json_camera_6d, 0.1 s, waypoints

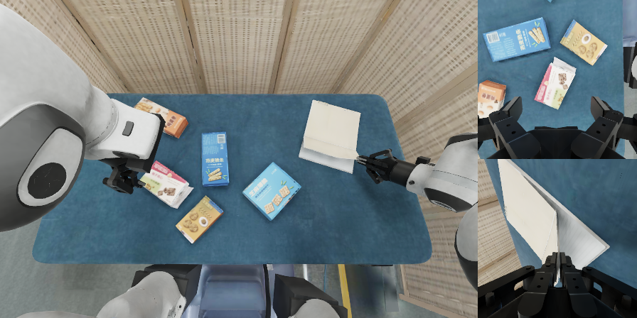R 451 4 719, -48 -33 81, 0 93 38, 4. L -207 11 443, -1 32 95, -15 93 -32, 85. Camera 748, 0 -35 -94
{"right": {"position": [0.451, 0.004, 0.719], "rotation": [0.875, -0.185, 0.447, 0.004, 0.927, 0.376], "gripper": 0.004}, "left": {"position": [-0.207, 0.011, 0.443], "rotation": [0.988, 0.150, -0.042, -0.155, 0.935, -0.319], "gripper": 0.085}}

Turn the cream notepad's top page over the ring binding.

{"right": {"position": [0.448, 0.003, 0.720], "rotation": [0.873, -0.174, 0.456, 0.000, 0.934, 0.357], "gripper": 0.000}, "left": {"position": [-0.207, 0.011, 0.443], "rotation": [0.988, 0.150, -0.042, -0.155, 0.935, -0.319], "gripper": 0.085}}
